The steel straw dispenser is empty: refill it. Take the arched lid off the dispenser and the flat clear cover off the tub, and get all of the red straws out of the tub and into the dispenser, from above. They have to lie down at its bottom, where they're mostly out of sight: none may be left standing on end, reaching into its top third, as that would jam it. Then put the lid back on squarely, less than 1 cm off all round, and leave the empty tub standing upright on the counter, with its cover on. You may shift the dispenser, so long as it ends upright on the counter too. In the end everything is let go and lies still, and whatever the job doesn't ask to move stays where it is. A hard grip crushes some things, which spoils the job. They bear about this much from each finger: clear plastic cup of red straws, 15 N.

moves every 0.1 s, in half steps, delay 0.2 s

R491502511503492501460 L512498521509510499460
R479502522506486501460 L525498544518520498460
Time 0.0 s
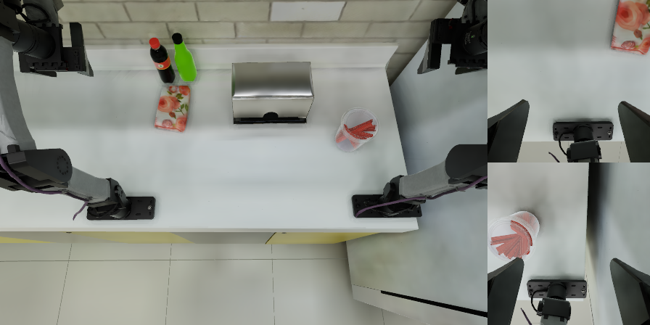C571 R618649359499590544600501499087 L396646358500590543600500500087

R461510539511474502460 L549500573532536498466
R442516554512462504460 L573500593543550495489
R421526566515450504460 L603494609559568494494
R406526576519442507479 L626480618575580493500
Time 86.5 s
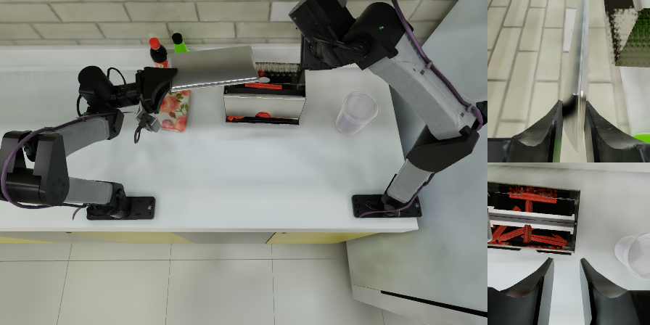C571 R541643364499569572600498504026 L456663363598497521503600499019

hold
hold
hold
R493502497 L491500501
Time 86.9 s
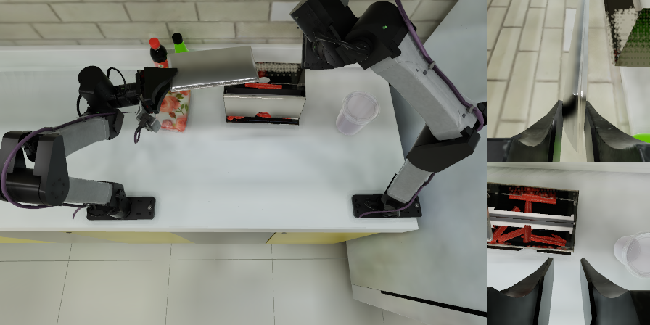C571 R541643364499569572600498504026 L456663363598497521503600499019

R489502495 L481500501500496500490
R482504495 L465500495500492500490
R479506497 L451502492500488500490
R474508501 L441502487499486498490
R470508501 L439504478499486498490
R471506503 L455504477499490498490
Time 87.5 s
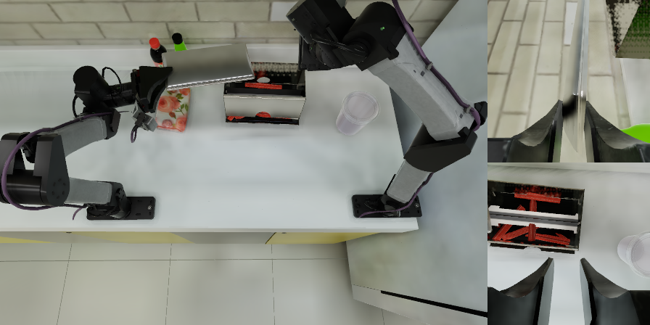C571 R538642363497569572600499505026 L450663364597497526503600500019

R473508504 L470500477502494499490
R485508506 L484496480
R491506508 L490498482
R497506507 L493498486
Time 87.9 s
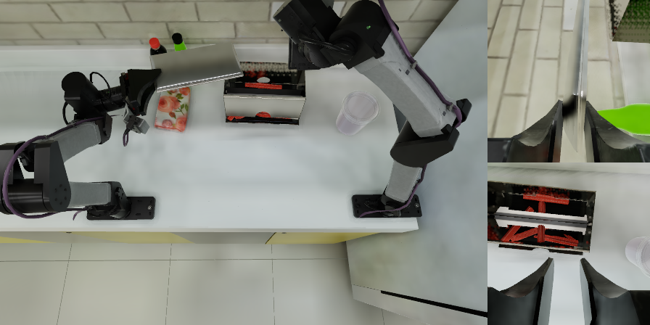C571 R533642363497569573600499505026 L445663363596497529503600499019

R501508504 L493500486
R504510502 L493498486
R502510503 L493500486
R502510503 L495498489
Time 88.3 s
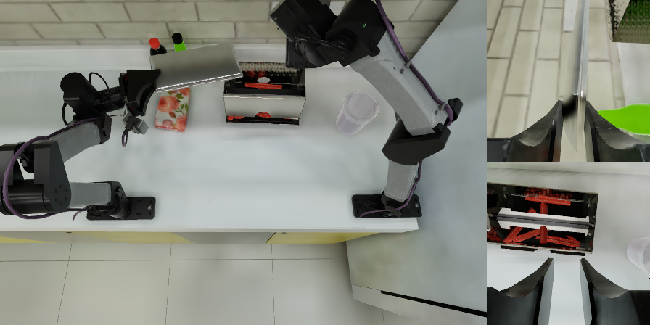C571 R532642364497569573600499505026 L445663362596497529503600499019

R502510503 L497498495
R502508503
R501508502
R499508503
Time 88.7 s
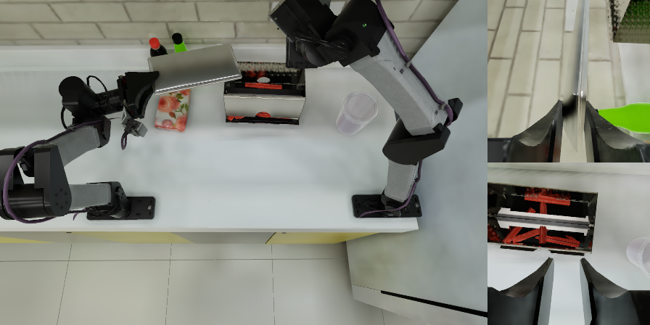C571 R533642364497569573600499505026 L444663361595496530504600500019

R499508503
hold
hold
hold
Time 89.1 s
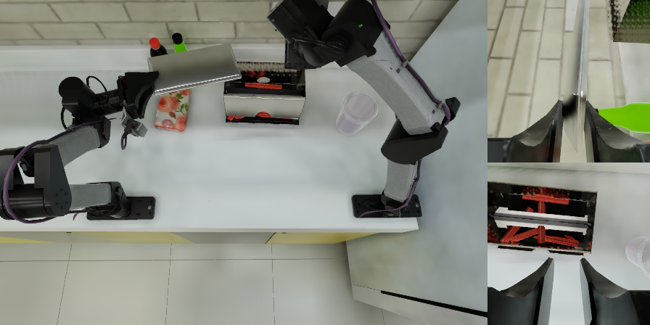C571 R532643364498569572600498504026 L444663361595496530504600500019

L513500505
L527498508503502501490
L558498514503508501490
L582498524503512501490
L597496536503516501490
R500496500 L604492546504514499490
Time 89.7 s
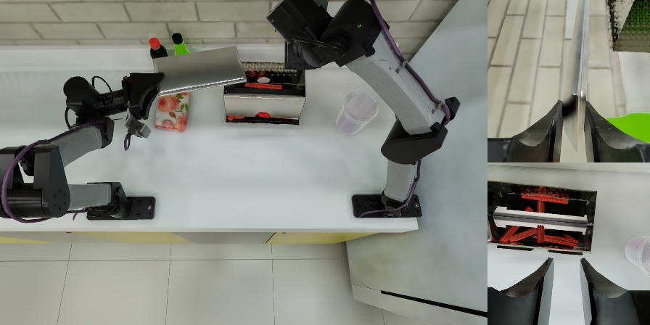C571 R533643364499570572600497504026 L451664359597497523504600499019

R500496500 L606490546506514498490
R500496500 L610490544506516498490
R500494500 L610486541509516499490
R500494500 L612482540511516498490
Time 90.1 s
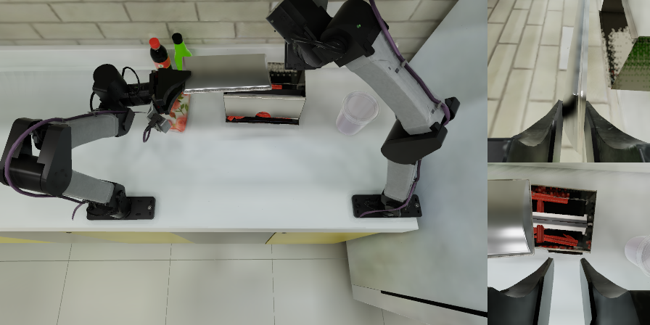C571 R533644364499570572600497504026 L469665363599497510503600496019

R500494500 L602488537511514498490
R500494500 L593498534508512497490
R500494500 L565510528508506497490
R499494498 L546514522508502497490
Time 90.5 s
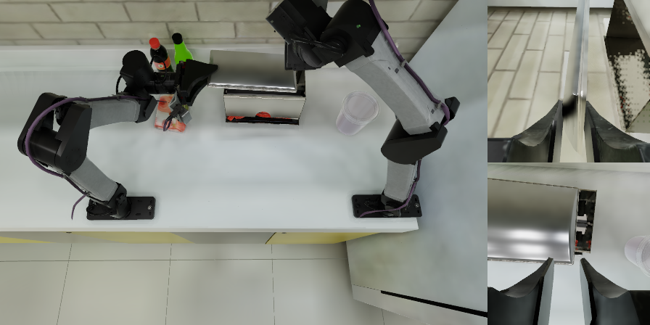C571 R533644364499570572600497504026 L485664367600496498504600498019

R500494500 L531516517509498496490
R500494500 L526514516509498496490
R500494500 L520510518509496496490
R500494500 L515510519508496497490
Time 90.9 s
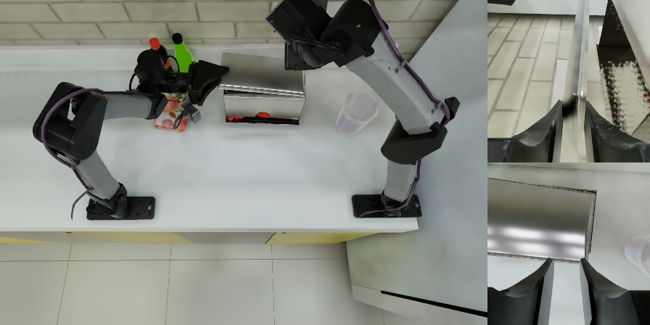C571 R533644364499570572600497504026 L489669368600497496503600497019

R500494500 L514502517508496497490
R500494500 L513500515508496497490
R500494500 L512498514508496497490
R500494500 L512498514506496498490
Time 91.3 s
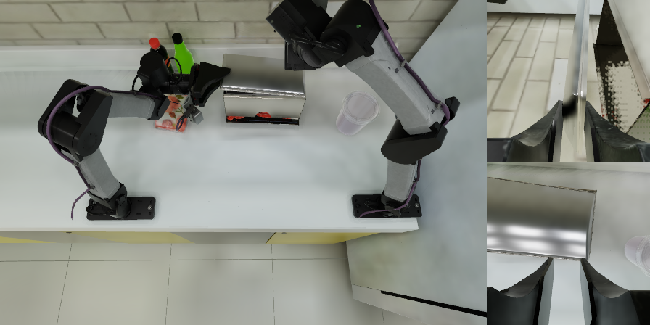C571 R533644364499570572600497504026 L489670368600497497503600497019

R500494500 L512500514506498498490
R500494500 L513500513506498498490
R500496500 L512498511506498498490
R500496500 L510494508506498498490
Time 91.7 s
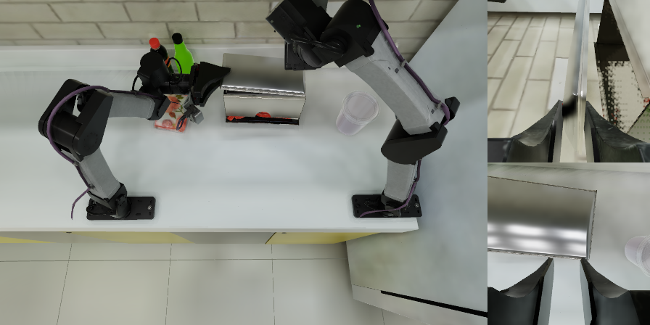C571 R533644364499570572600497504026 L490671369600496497504600498019

R500496500 L505492504
L501494502
hold
hold
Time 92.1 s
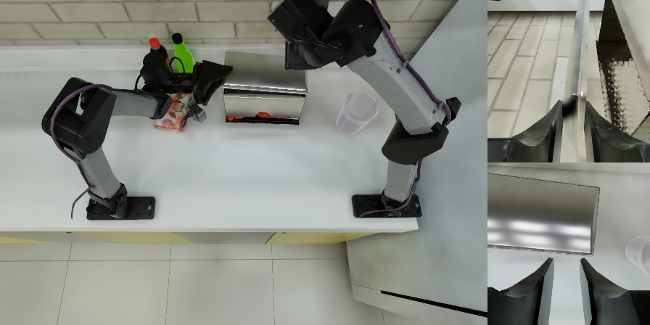C571 R533643364499569572600498504026 L491670370600496498504600501019

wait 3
L500504500
L500512500
L501520497
L501528497
L499532496
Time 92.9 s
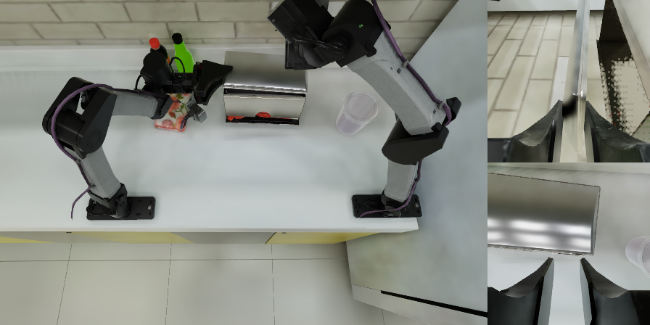C571 R533643364498569572600498504026 L491671370600496498504600501019

L501532494498500504490
L502532492496500508490
L500526490497500509490
L500526490493500512490
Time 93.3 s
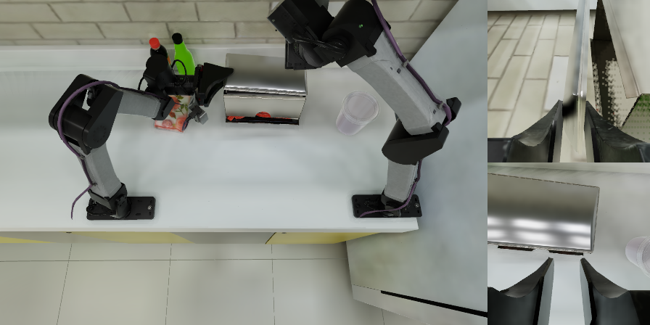C571 R533643364498569572600498504026 L491674371600496498504600503019

L497520492492500510490
L496510493493500507490
L496506493493500504490
L496506493492500506490
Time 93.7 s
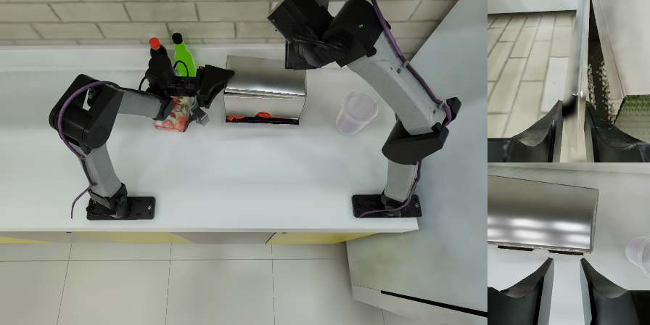C571 R533643364498569572600498504026 L492676371600498498502600504019

L496506493492500506490
L496506493490500507490
L496506493489500505490
L496508493489500505490
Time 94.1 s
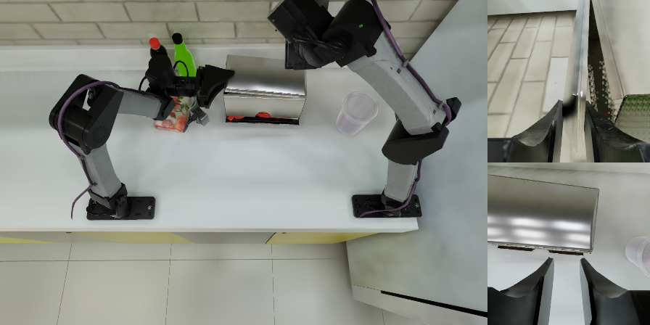C571 R533643364498569572600498504026 L492676371600498498502600505019

L496508493491500504490
L497510495492500503490
L497510495494502502490
L497510495
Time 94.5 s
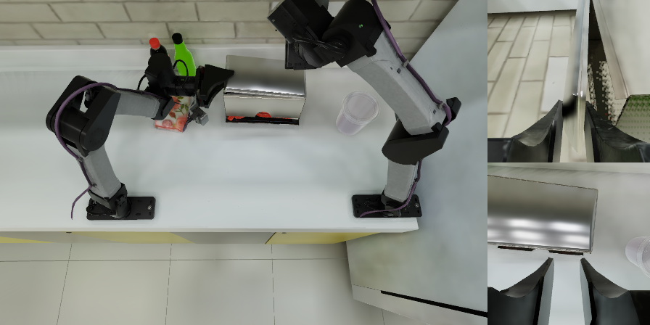C571 R533643364498569572600498504026 L491675371600500499500600502019

L498510494
L499510496
L499508496
L498508497
L499508496
L501504497
L501504497
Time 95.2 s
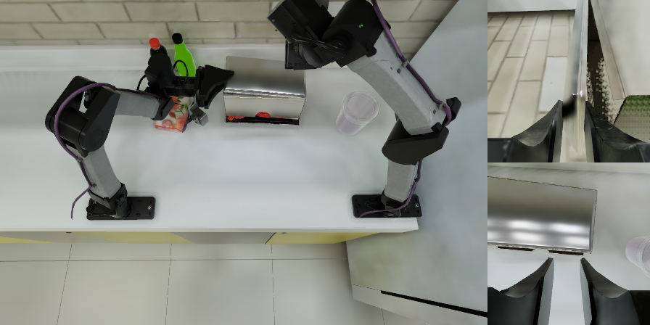C571 R533643364498569572600498504026 L491676370600500499500600501019

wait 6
L502502496
L502502496
L499502496
hold
hold
L501502497498502501514
L502500499498500501511
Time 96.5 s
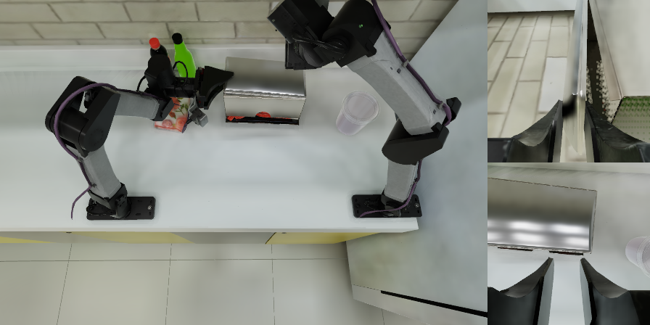C571 R533643364498569572600498504026 L491676370600500498500600501019

L500500500498500501509
L501494504
L501492504
L501490504
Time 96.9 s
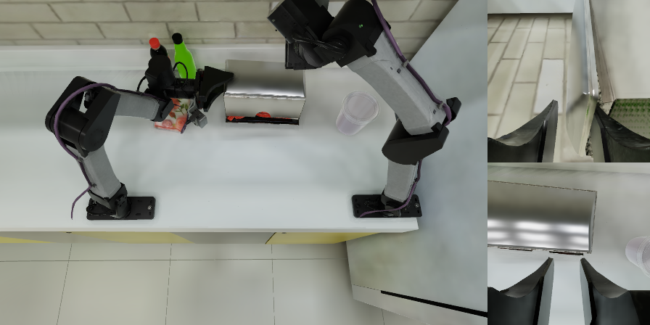C571 R533643364498569572600498504026 L491677369600501497499600498030

L493490507
L487490509506498498500
L477490506
L469490504
L461490503
L457488498506502498500
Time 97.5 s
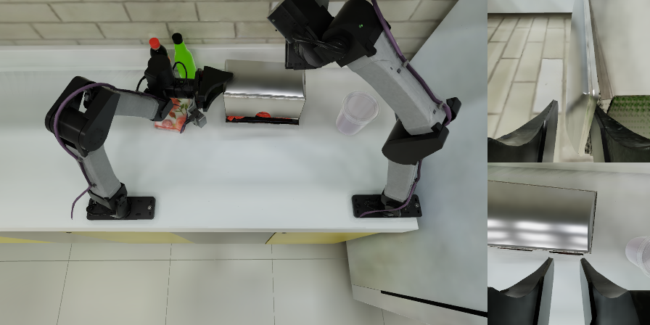C571 R533643364498569572600498504026 L489678370600501498499600498030

L449480496508504497500
L439476496508504497500
L429472495508504497500
L425472496507504500500
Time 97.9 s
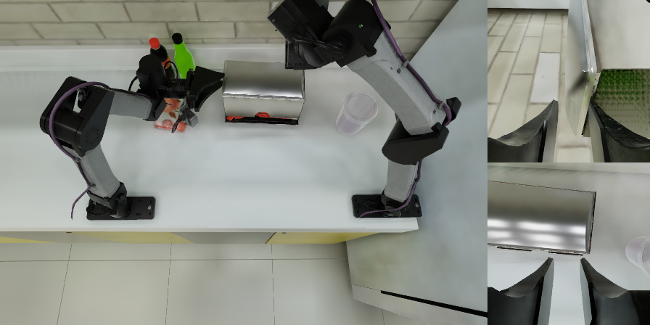C571 R533643364498569572600498504026 L482678370600501498499600496029

L441480494506502501500
L459486494
L482498491
L490506492
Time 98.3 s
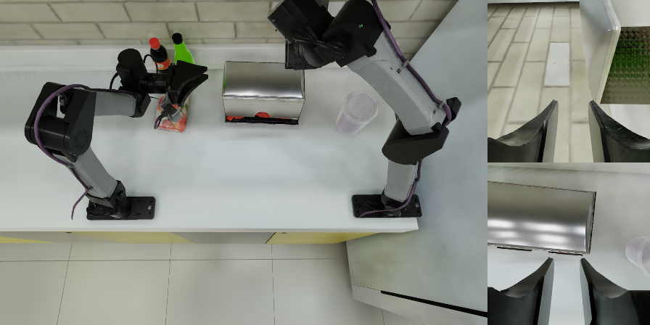C571 R533643364498569572600498504026 L472673371600500499500600501029

L494504495
L493502497
L493502497
L493500497
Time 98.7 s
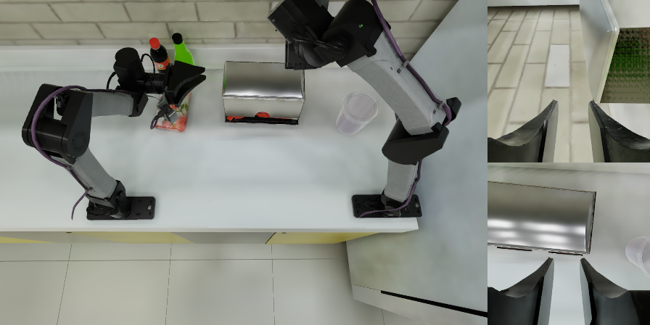C571 R533643364498569572600498504026 L471673371600500497500600500029

L494500499
L496500498
hold
hold
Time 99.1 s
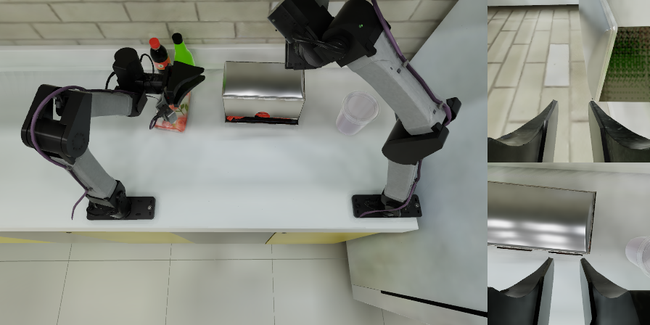C571 R533643364498569572600498504026 L470674371600501497499600500029

hold
hold
hold
hold
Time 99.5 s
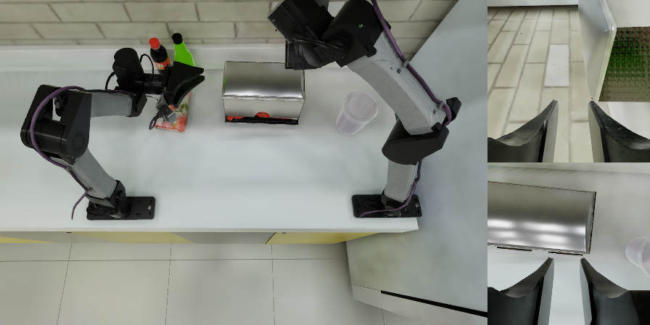C571 R533643364498569572600498504026 L470674370600501497499600500029

hold
hold
hold
hold
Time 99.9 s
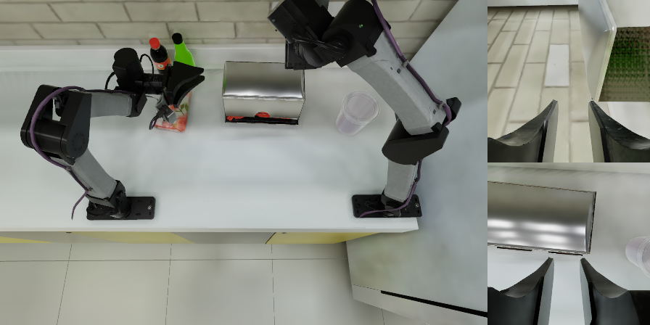C571 R533643364498569572600498504026 L470674370600501497499600500029

hold
hold
hold
hold
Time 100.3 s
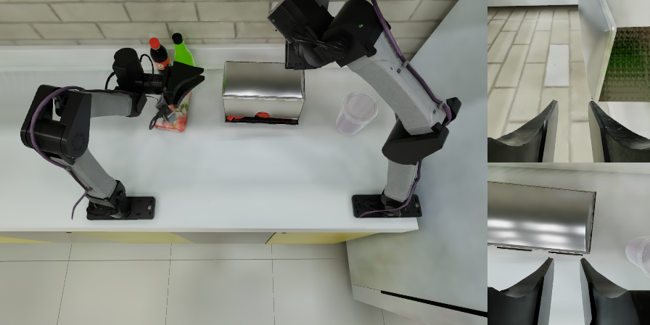C571 R533643364498569572600498504026 L470674370600501497499600500029

hold
hold
hold
hold
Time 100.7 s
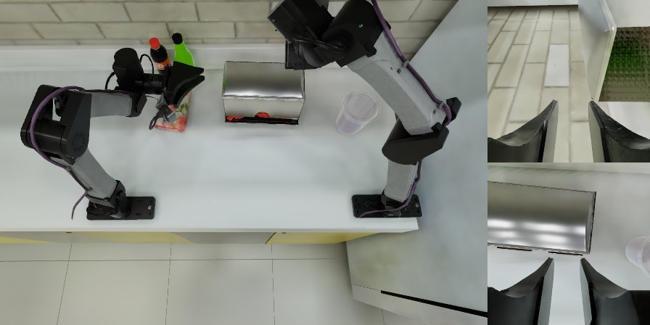C571 R533643364498569572600498504026 L470674370600501497499600500029

done
